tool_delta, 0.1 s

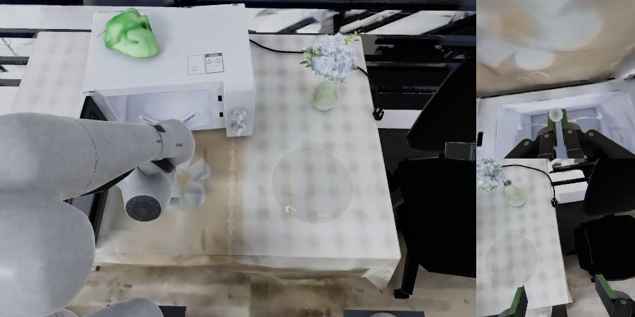R 436 560 281, 1 86 50, 100 -1 -2, 87. L -203 864 439, -5 67 74, -100 0 -7, 10. Camera 958, 0 91 42, 100 0 0

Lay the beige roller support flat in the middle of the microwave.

R500500500500500500501 L481500526500500500490
